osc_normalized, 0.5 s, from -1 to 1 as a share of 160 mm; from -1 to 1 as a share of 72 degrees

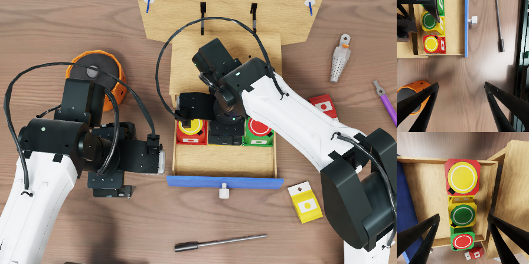R 346 5 92, 14 15 -98, 99 -2 14, 82. L 227 173 168, 14 -32 -94, -99 1 -15, 82. Camera 11 34 915, 35 2 -94, 1 -100 -2

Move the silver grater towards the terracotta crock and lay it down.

[0.046, -0.518, 0.160, -0.003, 0.010, -0.099, -0.80, 0.000, 0.000, 0.000, 0.000, 0.000, 0.000, -0.80]
